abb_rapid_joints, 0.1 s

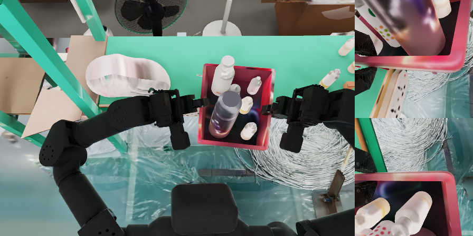R joints -118 -74 89 -114 -10 -35 90, 409 -256 613, 31 12 -94, 21 96 19, 11. L joints -85 41 -60 -119 -15 -11 -76, 448 -33 612, 41 -52 -75, 7 84 -55, 18. Camera 50 47 1451, 38 1 -93, 0 -100 -1
T_ROB_R: MoveAbsJ [-117.9,-74.2,88.7,-113.5,-9.7,-34.7,90.0], vmax, fine, tool0;
T_ROB_R: g_MoveTo 11.4;
T_ROB_L: MoveAbsJ [-85.4,41.0,-60.2,-118.7,-14.7,-11.0,-76.0], vmax, fine, tool0;
T_ROB_L: g_MoveTo 17.5;

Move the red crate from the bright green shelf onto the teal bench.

T_ROB_R: MoveAbsJ [-120.0,-77.2,87.4,-125.9,-12.7,-26.5,90.6], vmax, fine, tool0;
T_ROB_R: g_MoveTo 0.0;
T_ROB_L: MoveAbsJ [-82.7,49.4,-56.5,-133.5,-12.1,-3.9,-78.0], vmax, fine, tool0;
T_ROB_L: g_MoveTo 0.0;
